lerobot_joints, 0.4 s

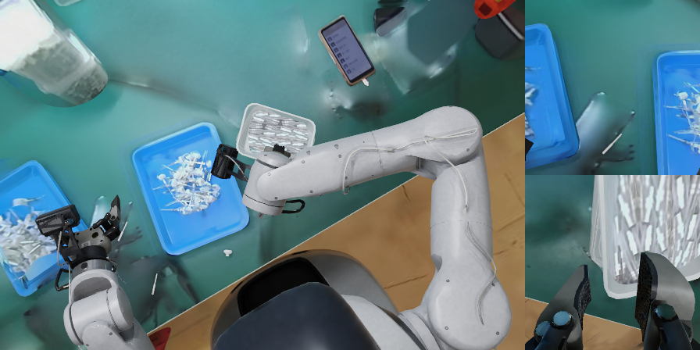R joints -10 -56 -6 -108 -33 34 87, 373 -132 148, 21 -16 -96, 67 -69 26, 32. L joints 89 -83 -94 -127 78 -6 -63, 462 252 263, 83 -10 -55, -13 -99 -1, 121. Camera 260 -40 1360, 8 -5 -100, -48 -88 0
{"right_j1.pos": -9.6, "right_j2.pos": -55.5, "right_j3.pos": -5.9, "right_j4.pos": -107.6, "right_j5.pos": -32.9, "right_j6.pos": 34.1, "right_j7.pos": 87.1, "right_grip.pos": 27, "left_j1.pos": 88.7, "left_j2.pos": -83.4, "left_j3.pos": -94.0, "left_j4.pos": -127.4, "left_j5.pos": 77.8, "left_j6.pos": -5.9, "left_j7.pos": -63.0, "left_grip.pos": 100}

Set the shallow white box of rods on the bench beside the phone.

{"right_j1.pos": -7.0, "right_j2.pos": -59.3, "right_j3.pos": -9.0, "right_j4.pos": -105.2, "right_j5.pos": -30.7, "right_j6.pos": 34.7, "right_j7.pos": 87.2, "right_grip.pos": 26, "left_j1.pos": 88.7, "left_j2.pos": -83.4, "left_j3.pos": -94.0, "left_j4.pos": -127.4, "left_j5.pos": 77.8, "left_j6.pos": -5.9, "left_j7.pos": -63.0, "left_grip.pos": 100}
